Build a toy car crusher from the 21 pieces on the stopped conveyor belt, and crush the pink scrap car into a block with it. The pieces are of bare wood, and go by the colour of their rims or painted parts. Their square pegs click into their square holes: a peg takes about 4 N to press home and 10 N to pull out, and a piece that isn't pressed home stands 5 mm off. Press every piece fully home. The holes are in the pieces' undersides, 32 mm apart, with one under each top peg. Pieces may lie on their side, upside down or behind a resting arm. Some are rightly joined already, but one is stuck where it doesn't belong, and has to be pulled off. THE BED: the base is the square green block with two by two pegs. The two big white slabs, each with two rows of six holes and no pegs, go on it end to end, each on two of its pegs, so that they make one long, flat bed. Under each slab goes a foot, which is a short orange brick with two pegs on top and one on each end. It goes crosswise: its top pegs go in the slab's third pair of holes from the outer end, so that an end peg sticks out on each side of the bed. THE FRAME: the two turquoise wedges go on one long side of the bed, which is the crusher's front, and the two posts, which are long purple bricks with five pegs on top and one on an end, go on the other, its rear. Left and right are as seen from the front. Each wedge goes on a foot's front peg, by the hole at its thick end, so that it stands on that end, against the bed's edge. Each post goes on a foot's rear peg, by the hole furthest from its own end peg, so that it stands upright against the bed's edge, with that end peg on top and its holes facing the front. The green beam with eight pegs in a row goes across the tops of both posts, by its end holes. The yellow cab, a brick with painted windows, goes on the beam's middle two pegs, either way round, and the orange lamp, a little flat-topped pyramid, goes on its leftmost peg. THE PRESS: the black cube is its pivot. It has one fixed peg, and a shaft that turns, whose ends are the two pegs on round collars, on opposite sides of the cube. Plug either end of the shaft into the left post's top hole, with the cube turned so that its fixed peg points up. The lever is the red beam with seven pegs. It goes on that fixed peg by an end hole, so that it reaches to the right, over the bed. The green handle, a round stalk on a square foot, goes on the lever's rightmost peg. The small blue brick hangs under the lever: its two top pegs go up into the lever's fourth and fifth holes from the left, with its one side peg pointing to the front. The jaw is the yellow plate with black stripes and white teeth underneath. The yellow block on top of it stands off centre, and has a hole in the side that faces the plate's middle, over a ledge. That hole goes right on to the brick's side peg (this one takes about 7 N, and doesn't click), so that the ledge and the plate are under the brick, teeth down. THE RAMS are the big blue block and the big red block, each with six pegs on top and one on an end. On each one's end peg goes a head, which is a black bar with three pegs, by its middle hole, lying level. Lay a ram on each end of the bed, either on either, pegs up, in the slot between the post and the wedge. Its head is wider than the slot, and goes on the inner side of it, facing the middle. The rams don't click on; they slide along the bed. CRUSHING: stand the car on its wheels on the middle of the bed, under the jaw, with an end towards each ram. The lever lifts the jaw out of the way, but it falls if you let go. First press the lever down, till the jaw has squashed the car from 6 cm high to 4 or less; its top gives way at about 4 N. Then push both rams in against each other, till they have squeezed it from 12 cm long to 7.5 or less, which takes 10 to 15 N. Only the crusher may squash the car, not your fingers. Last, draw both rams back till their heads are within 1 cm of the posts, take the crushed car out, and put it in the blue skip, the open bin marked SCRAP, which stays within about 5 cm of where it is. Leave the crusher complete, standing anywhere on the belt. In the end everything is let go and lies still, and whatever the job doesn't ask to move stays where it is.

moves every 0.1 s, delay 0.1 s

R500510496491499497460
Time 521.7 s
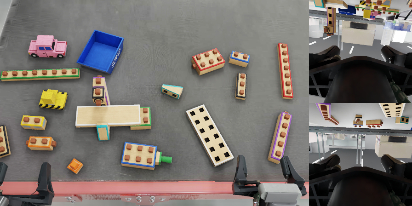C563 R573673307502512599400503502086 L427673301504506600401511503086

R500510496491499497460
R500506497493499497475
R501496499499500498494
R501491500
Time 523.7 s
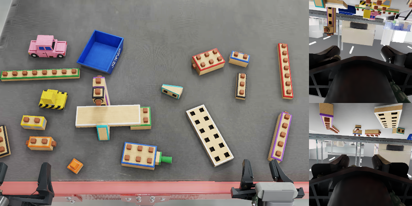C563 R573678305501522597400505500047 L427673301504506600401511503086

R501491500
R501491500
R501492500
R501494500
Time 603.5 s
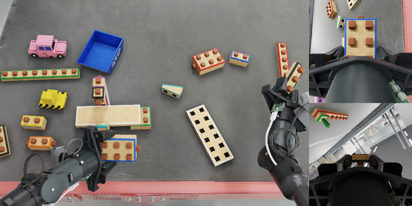C563 R594660350536514592429440537031 L478688315551563559500569427063

R497503491502501521490 L495493511516503507490
R495505493501501521490 L496492511517504507490
R492507494500500521490 L497491511517504507490
R490507496501498521490 L498490511517504507490
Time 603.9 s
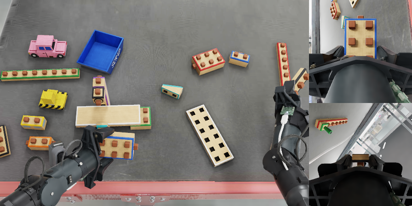C563 R595659345537519591449422537031 L477687317549559564493576436063

R486508498501497521490 L499489510517505507490
R484509500500496521490 L499488510518505506490
R482511501498495521490 L501488509517505506490
R479512502498494522490 L502487508517505505490
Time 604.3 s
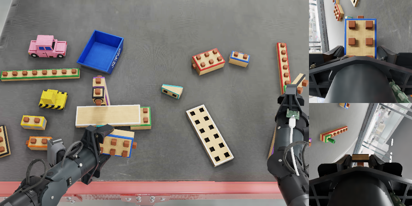C563 R593659342534524591472410534031 L476686319548554569483583446063

R475514502497493522490 L504486507517506504490
R473516502496492522490 L504485507517506504490
R470517502495490522490 L506484506517507504490
R466518502495489522490 L507484506517506503490
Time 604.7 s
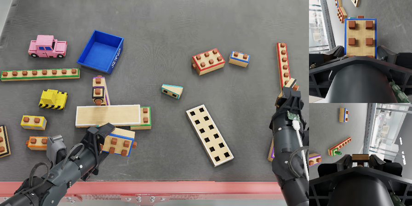C563 R587662341524532592500406533031 L476684320549549572475587457063

R463519502494488522490 L508484505517507503490
R461520501494488522490 L509483505517507503490
R457522500493486522490 L511484504517508503490
R455523499492485523490 L512484503517508503490
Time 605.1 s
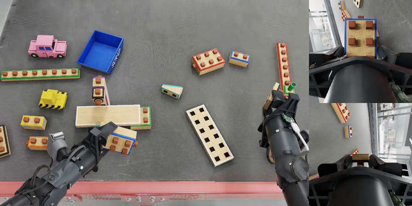C563 R580664340513537592518408534031 L477682321551545574470589467063

R451526497490484523490 L513485502517509503490
R448527495490483523490 L514486501516509503490
R446528492489482523490 L515487501516509503490
R445528490488481523490 L516488500515509502490
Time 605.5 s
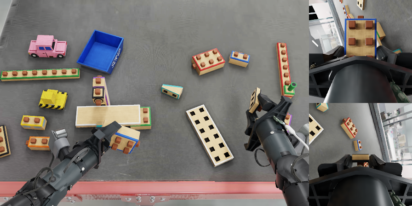C563 R569669338495543590538417542031 L479679322555538574463591480063

R442527488487480523490 L517488499515510502490
R440528486487479523490 L518487498515510502490
R439529483485478523490 L519487498515511502490
R438530481485478523490 L520487497515511501490
